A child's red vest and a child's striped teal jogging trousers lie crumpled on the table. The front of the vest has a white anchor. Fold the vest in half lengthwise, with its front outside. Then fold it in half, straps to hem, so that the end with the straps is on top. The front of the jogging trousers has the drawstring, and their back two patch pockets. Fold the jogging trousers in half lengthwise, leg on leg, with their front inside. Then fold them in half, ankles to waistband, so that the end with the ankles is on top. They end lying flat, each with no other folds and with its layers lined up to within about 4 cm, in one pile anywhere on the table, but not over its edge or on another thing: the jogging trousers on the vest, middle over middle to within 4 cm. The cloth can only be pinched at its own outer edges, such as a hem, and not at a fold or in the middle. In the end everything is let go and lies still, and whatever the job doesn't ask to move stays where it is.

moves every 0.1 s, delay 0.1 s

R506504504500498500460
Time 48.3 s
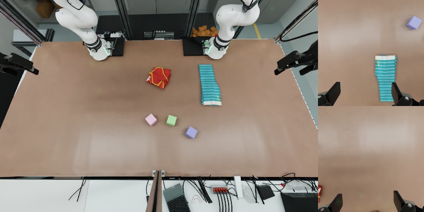C571 R366612322504600508400504498089e364569430 L624611317504600501400504507089e626568432

R512509507500497500460
R527520517500493500460
R540530526499489500465
R554541539498485500480
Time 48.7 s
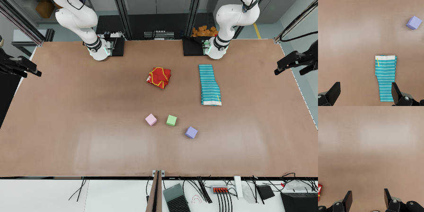C571 R372616323504599510400504494049e365569433 L624611317504600501400504507089e626568432

R563548550497482500491
R566552557497481500500
R566554561497480500500
R564555560497480500500
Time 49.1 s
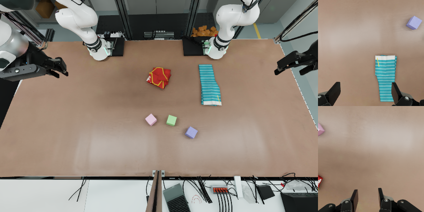C571 R396632336501600509404503474040e368566445 L624611317504600501400504507089e626568432

R563555558497480499500
R563554556497480499500
R564553554497481498500
R565552553497481497500
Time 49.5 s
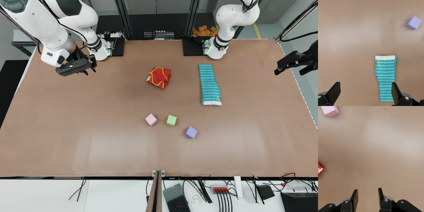C571 R417649351498600508411501455040e369566453 L624611317504600501400504507089e626568432

R565552552497481497500
R564551551498481497500
R564550551498481497500
R565550549499481497500
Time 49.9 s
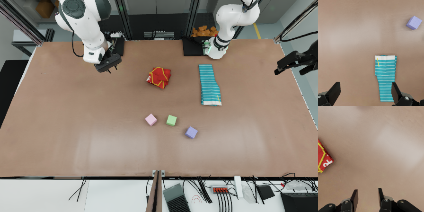C571 R438664365497600505422500438040e372566455 L624611317504600501400504507089e626568432

R567552547499481497500
R569553546500481497500
R570555544500482497500
R570555543500483497500
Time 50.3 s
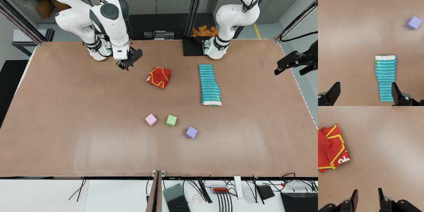C571 R457678378498600503435501424040e376567451 L624611317504600501400504507089e626568432

R569555541500483498500
R569555540499483499500
R571554539499482500500
R575553538499482499500
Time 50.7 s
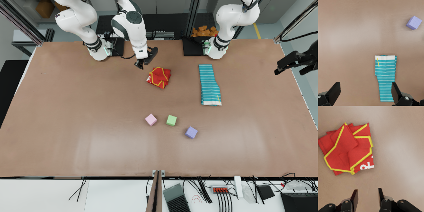C571 R476694392499600502451501413040e385570441 L624611317504600501400504507089e626568432

R577553538499483499500
R578553538500483499500
R579554539500483499500
R574550535500484499500
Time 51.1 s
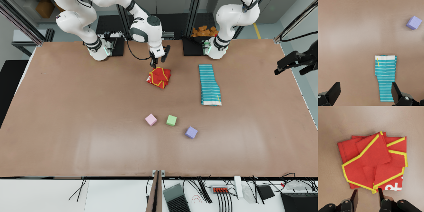C571 R500711408499600501472501404040e401581428 L624611317504600501400504507089e626568432

R568546530500486498500
R553536520499490499500
R540526511499493499500
R525513502498497499500
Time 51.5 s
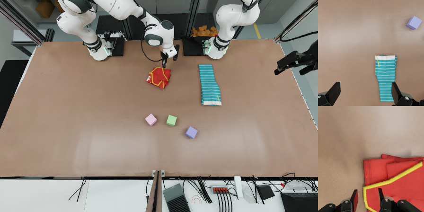C571 R514722416499600503483503402040e412590423 L624611317504600501400504507089e626568432

R514504497
R507498494
R503496494
R501497495
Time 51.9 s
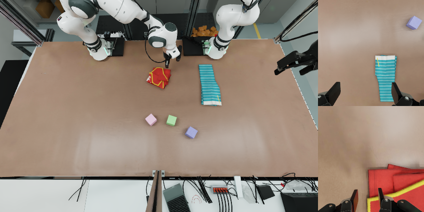C571 R517724416500600503484503401040e416594422 L624611317504600501400504507089e626568432

R500498496
R500498497
R499499498
R499499499
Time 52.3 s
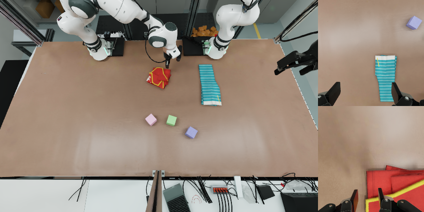C571 R517724415501600501484501401040e416594422 L624611317504600501400504507089e626568432

hold
R498499500
R499499500
hold
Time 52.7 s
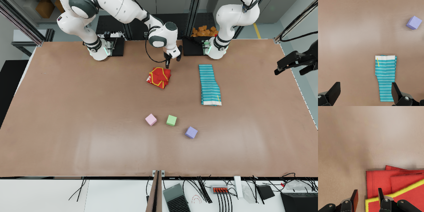C571 R517724415500600501483501401040e416594422 L624611317504600501400504507089e626568432

hold
R499502499
R498505499
R497507498500499500500
R497509499
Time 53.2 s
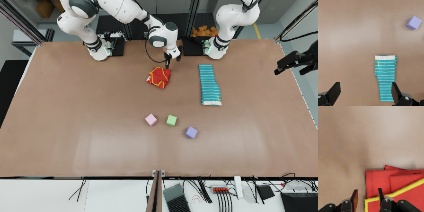C571 R517724415500600500483500401040e416594422 L624611317504600501400504507089e626568432

R498512501
R498514502
R499515503
R500516503
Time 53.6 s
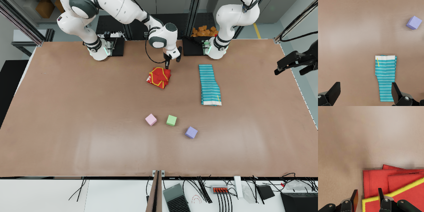C571 R516726414498600500484499401040e417595422 L624611317504600501400504507089e626568432

R501516503
R503515503
R504515504
R505516504501499497500
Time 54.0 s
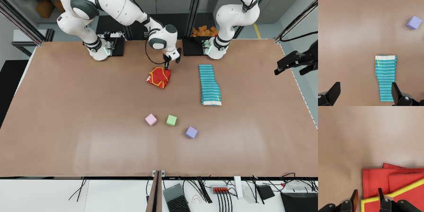C571 R515729414497600500484499401040e417596421 L624611317504600501400504507089e626568432

R506515503501499497500
R505516503501500497500
R505516503502500497500
R506514503502500497500
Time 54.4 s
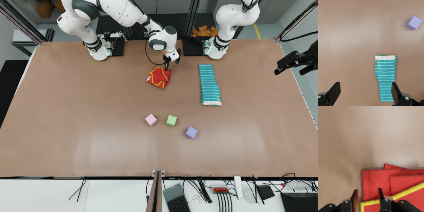C571 R515731414498600499485499401040e418597421 L624611317504600501400504507089e626568432

R506515503502500497500
R506515503
R506514503
R507514503
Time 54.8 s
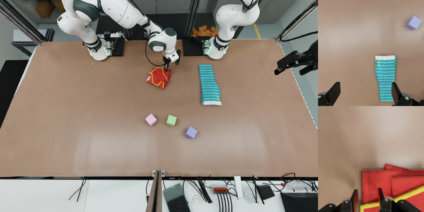C571 R515734414498600500485500401040e419598420 L625611317504600501400504507089e626568432

R507515503
R507514503
R507514502
R508515502
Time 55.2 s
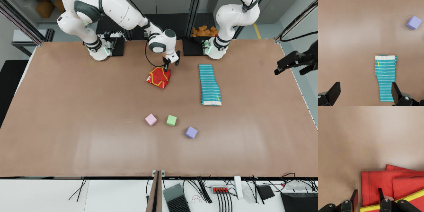C571 R514736414498600500485499401040e420599420 L625611317504600501400504507089e626568432

R508514502
R508515502
R507516503
R506517503
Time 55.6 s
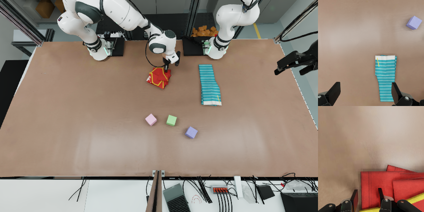C571 R515737414498600499485499401040e420600420 L625611317504600501400504507089e626568432

R505517504502500498460
R500500500500500500460
R500500500500500500460
R497502501500500501474
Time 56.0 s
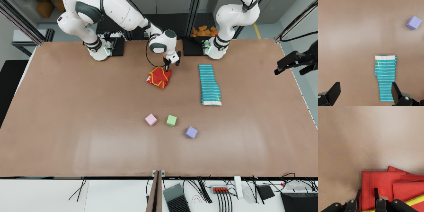C571 R516736413499600499485499401012e420600420 L625611317504600501400504507089e626568432

R497502501500500500488
R498502501500500500488
R498502501500500500488
R498502501
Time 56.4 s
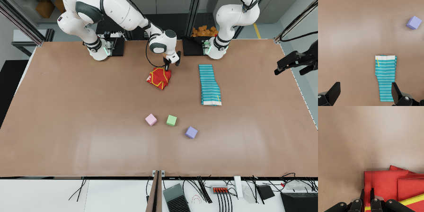C571 R516736413498600499485498401012e420600420 L625611317504600501400504507089e626568432

R498502501
R498502501
R498502501
R499494501 L499501501
R499485501 L499502502500502500500
R498464502 L497505505500504500500
R497444503501499499490 L496507508500506500500
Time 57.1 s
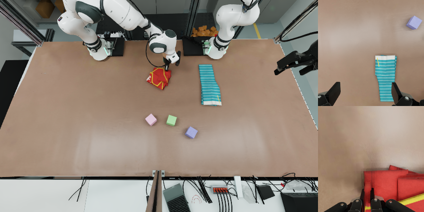C571 R516735413498600498485498401012e419598421 L624611317504600502400504507089e626568432

R491420506501498498490 L494510512500509500495
R483405510502497498490 L493511515499511500495
R470400515503493497490 L492511519499512500494
R460401518503491495490 L492510522498512501500
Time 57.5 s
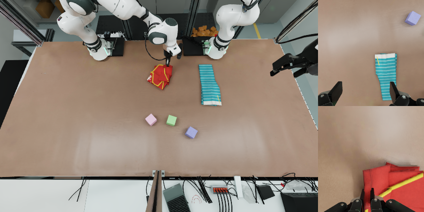C571 R516708415502600497487497401012e408585428 L622616319505600503401504516083e626567434

R449407523503489494490 L492509524498512501500
R441413525502487493490 L492509525498512501500
R435418528501486492490 L491510525498513501500
R433421529499486491490 L490511524498513501500
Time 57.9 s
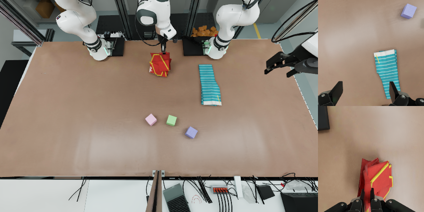C571 R503682423510600502499502400012e388572447 L621619323504600503404504527082e626566439

R432423531498486490490 L490511524498513501495
R433423534498486489490 L490511523498512501495
R436424539499485488490 L491511523498512501494
R440425545500485487490 L491511523498512501500
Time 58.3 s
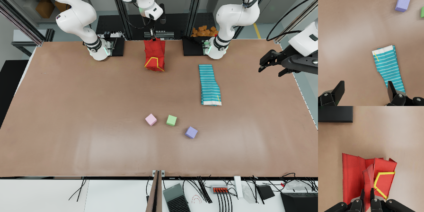C571 R485660433517599502512500401012e364568472 L618623327504600503407503537077e626565444

R446427553502484486490 L491510523498513501500
R450429559503484486490 L491510523498513501500
R456431564504484486490 L490510523498513501500
R459432567505484487490 L491510523497512501500
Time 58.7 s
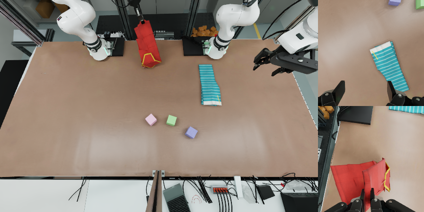C571 R471642446524597505523499403012e343575486 L616626331504600503411503546076e627565448

R464432571505484487490 L491510523497512501495
R468432573505484488490 L491510523497512501495
R473431575505485488490 L491510523498513501494
R477429577506486489490 L491510523498513501500
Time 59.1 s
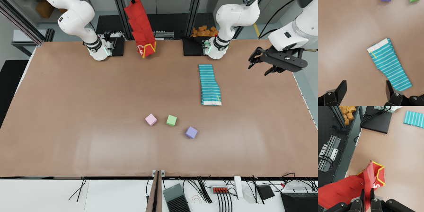C571 R458621468533594511536498407012e325585491 L614631336504600502417502556070e627565453

R481427578506487490490 L491510522498513501500
R483425578507489492490 L491510522497512502500
R484430581506490493490 L491510522497512502500
R485436584506491495490 L491510522497512502500
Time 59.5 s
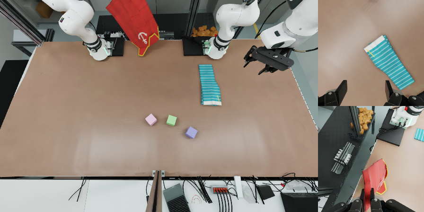C571 R452604486538591516543498410012e318589491 L612634339504600502423502563070e628565457

R482455588505492496490 L490510523498513502495
R479472590504493497490 L490510522498513502495
R478500580504495497490 L490510522498513502494
R478522570503496498490 L490510521497512502500
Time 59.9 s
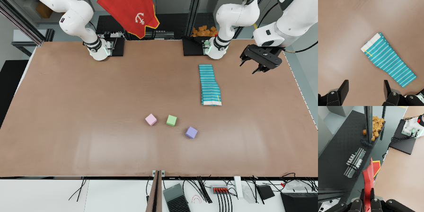C571 R446595510539590520547499412012e315591490 L610638344504600502430501572065e629565461

R489538539503497498490 L490510522497512502500
R500548512503498497490 L490509522497512502500
R520543477504499496490 L490509522498513502500
R534535455505498496490 L490509522498513502500
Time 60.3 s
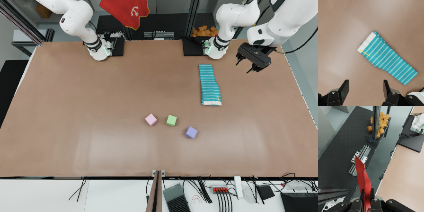C571 R444608516537591518546499411012e311596492 L607642348504600502438501579063e630566464

R544522439505498495490 L490509522498513502495
R550512429504498496490 L490509521497512503495
R554512426503500496490 L490509521497512503494
R555516426502501497490 L490509522497512503500
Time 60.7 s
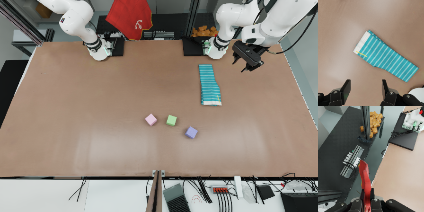C571 R456617492540589520543501410012e316592493 L605647353504600502448500586058e631566468

R554527427501502499490 L490509522497512503500
R552536429501503499490 L490509522498512503500
R551542429501503500490 L490510522498513503500
R550545429501503500490 L489510521498513503500
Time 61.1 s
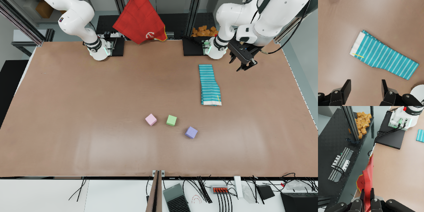C571 R469629470540590518536503407012e328583492 L603651357504600502458500591057e633567471

R550545428502502501490 L489510521497513503495
R551545428503502502490 L489509521497512503495
R552544427504501502490 L489509522497512503494
R554544426504501502490 L490508522498512503500
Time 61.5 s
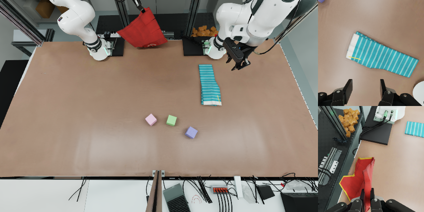C571 R480645448538591518530506405012e345573484 L600655361504600502468500595051e634568474

R557541426505500502490 L490508521498512504500
R559540425505500502490 L490509521498512504500
R561540425506500502490 L489509521498512504500
R562541424506500502490 L489509521498513504500
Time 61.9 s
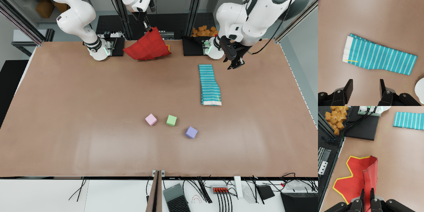C571 R491660427534592520525511404012e366567466 L598658365505600502478499598051e636568476

R562543424507500502490 L489509521498513504495
R562544423507500502490 L489509521497512504495
R560549426508500502490 L489509521497512504494
R559553428508501502490 L489509521498512504500
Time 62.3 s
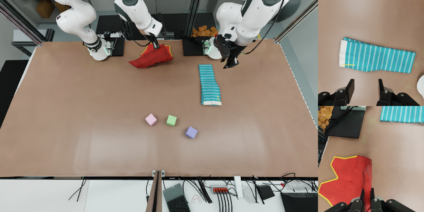C571 R503675405529593524523518404012e385571443 L596662370505600502489499599045e638569478

R555561434509503504490 L489508522498512504500
R552567439510503505490 L489508521498512504500
R549572444511504507490 L489508521498512505500
R546575447512504509490 L489508521498512505500
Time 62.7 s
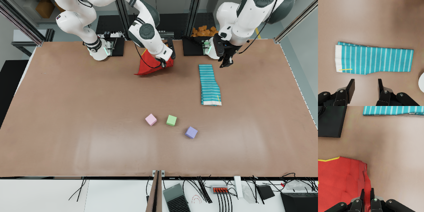C571 R513696388522593531518527405012e402585421 L594666374505600502500498600044e640570480

R544572451512504510490 L489509521498512505495
R543569454511504511490 L488509521498512505495
R538557462509504511490 L488507520498512505500
R534548468508503509490 L489506519498511505500
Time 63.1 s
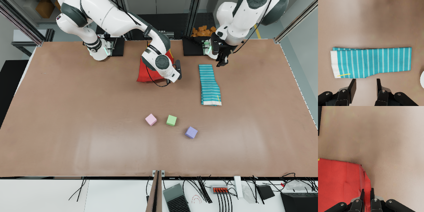C571 R519717376511591539509538408012e415607408 L592670378505600502510498599039e642571481

R528532476505502506528 L491503516498508505500
R523521482504501503528 L492501513498506505500
R517509487502501501528 L494499510498504505500
R513502492501501500520 L494497508498503505500
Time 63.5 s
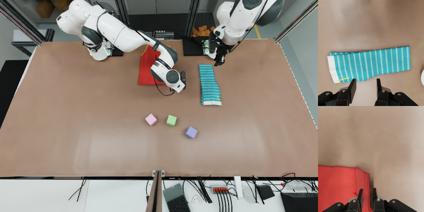C571 R524724372507590542505542409036e422623405 L591672380505600501515498599039e643572482

R509498494501500499508 L495496507498503505500
R506497497 L495496507498503505500
R505498497 L495496507499502505500
R504500498 L496496507499501504500
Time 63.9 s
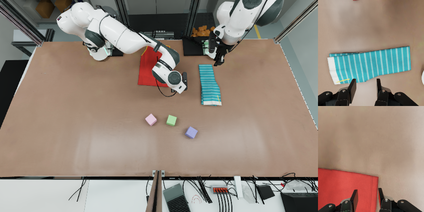C571 R525723371507590542505542409040e424626404 L590671381502600501516499599039e644572484

R504502498 L498497505499501503500
R503503499 L499498503
R502502500
hold
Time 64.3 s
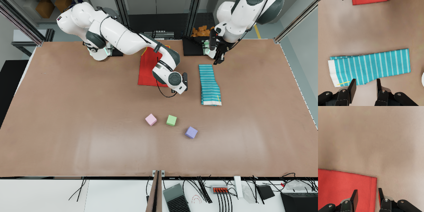C571 R526724370507590542505542409040e424628404 L590671382500600500517500599039e646574486

R501498501
R501497502 L499501498
R500497502 L499501498
R500498502 L499501498
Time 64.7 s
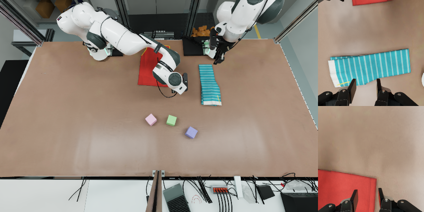C571 R526724370507590542505542409040e424628404 L590671382500600500517500599039e646574486

R499499502 L499501498
L499501498
L499501498
L499501498
L499501498
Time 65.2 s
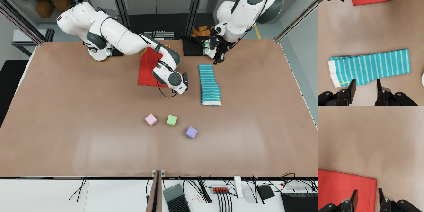C571 R526724371507590543506542410040e424628404 L590671382500600500517500599039e646574486

L499501498
L499500498
L499500498
L499499498
L499498498
L500498499
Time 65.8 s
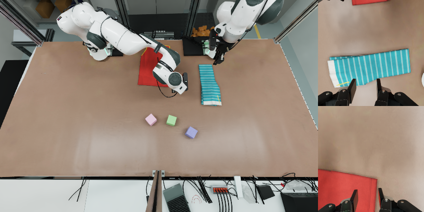C571 R526724371507590543506542410040e424628404 L590671382500600500517500599039e646573485

hold
hold
hold
hold
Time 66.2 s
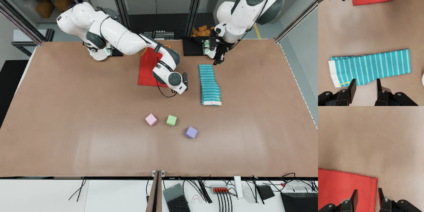C571 R526724371507590543506543410040e424628404 L589671381500600500517500599039e645573485

hold
R502501500
R502501500
R502495497 L498501503
R501490495 L496502505500502500500
R501480492499503500500 L490506510500504500500
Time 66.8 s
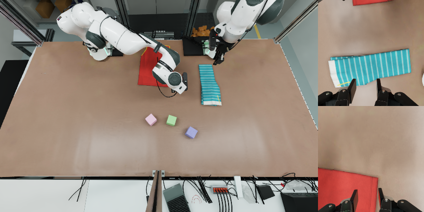C571 R526722370508590543506542410040e423626404 L589671382500600500518500598039e646573485

R500471490499504500500 L484509514500506500500
R499471492497511501500 L473517523500510500500
R498473496496518503500 L465523530500513500500
R497487503494526505500 L454531539500518500500
